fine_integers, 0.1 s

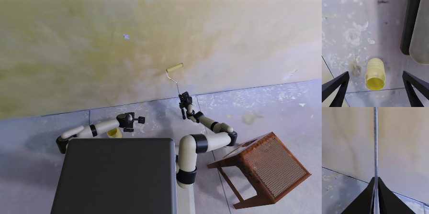R 536 -174 287, 86 45 -24, 48 -88 5, 5. L 305 183 277, 2 0 -100, -100 -2 -2, 89. Camera -126 -40 1387, 46 1 -89, 0 -100 -1
53609,-17434,28670,-22051,-6113,-17480,501,30518,18332,27717,-22329,21969,-193,8888

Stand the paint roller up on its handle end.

56871,-18150,29627,-21154,-4388,-19255,0,30519,18315,27717,-22321,21983,-202,8887
